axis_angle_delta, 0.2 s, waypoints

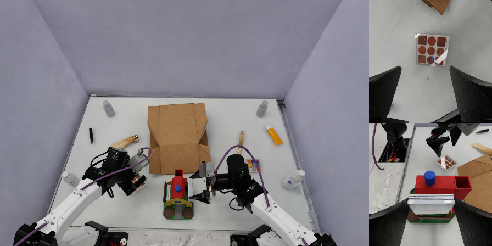R 173 -48 173, -2 98 -22, 100 2 -1, 71. L 236 217 75, 40 -28 -87, -74 -66 -13, 86. Camera -86 -35 980, 56 2 -83, 2 -100 -1

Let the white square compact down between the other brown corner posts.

right position: 0.7 0.5 -0.8; rotation: -0.38 -0.30 -0.87 2.3; gripper: 3.0
left position: 0.0 0.0 0.0; rotation: -0.69 0.59 0.42 0.1; gripper: 8.6
